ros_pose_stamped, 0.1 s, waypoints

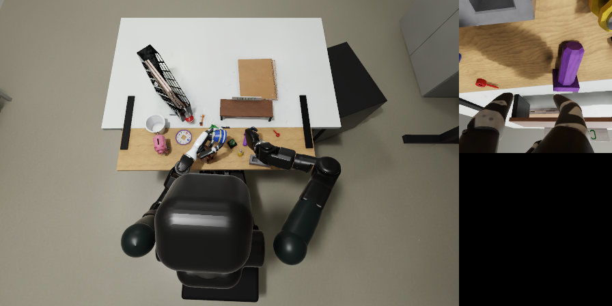R 479 -155 59, 62 -20 -76, 25 97 -5, 45, tips 9 38 211, 15 96 203, -3 55 138, -25 64 135, -47 75 136. L 432 5 163, 19 -91 38, 98 15 -14, 61, tips 5 34 182, 15 144 186, 25 88 133, 47 96 126, 69 107 120. Camera 31 -35 1120, 32 0 -95, 4 -100 1
right_pose: {position: {x: 0.4791, y: -0.1548, z: 0.0588}, orientation: {x: 0.109, y: 0.932, z: -0.066, w: 0.340}}
right_gripper: {position: 0.0454}
right_thumb: {thumb_x: 0.0094, thumb_y: 0.0378, thumb_z: 0.2109}
right_index: {index_x: 0.0147, index_y: 0.0963, index_z: 0.2034}
right_middle: {middle_x: -0.0025, middle_y: 0.0546, middle_z: 0.1377}
right_ring: {ring_x: -0.0253, ring_y: 0.0636, ring_z: 0.1353}
right_little: {little_x: -0.0473, little_y: 0.0750, little_z: 0.1355}
left_pose: {position: {x: 0.4319, y: 0.0051, z: 0.1628}, orientation: {x: 0.319, y: 0.458, z: -0.570, w: 0.603}}
left_gripper: {position: 0.0611}
left_thumb: {thumb_x: 0.0045, thumb_y: 0.0342, thumb_z: 0.1817}
left_index: {index_x: 0.0147, index_y: 0.1443, index_z: 0.1855}
left_middle: {middle_x: 0.0252, middle_y: 0.0883, middle_z: 0.1333}
left_ring: {ring_x: 0.0470, ring_y: 0.0956, ring_z: 0.1261}
left_little: {little_x: 0.0688, little_y: 0.1065, little_z: 0.1203}

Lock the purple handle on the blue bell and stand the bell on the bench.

right_pose: {position: {x: 0.4845, y: -0.1270, z: 0.0453}, orientation: {x: 0.109, y: 0.931, z: -0.064, w: 0.342}}
right_gripper: {position: 0.0439}
left_pose: {position: {x: 0.4316, y: 0.0054, z: 0.1637}, orientation: {x: 0.314, y: 0.458, z: -0.572, w: 0.603}}
left_gripper: {position: 0.0150}
left_thumb: {thumb_x: 0.0045, thumb_y: 0.0340, thumb_z: 0.1816}
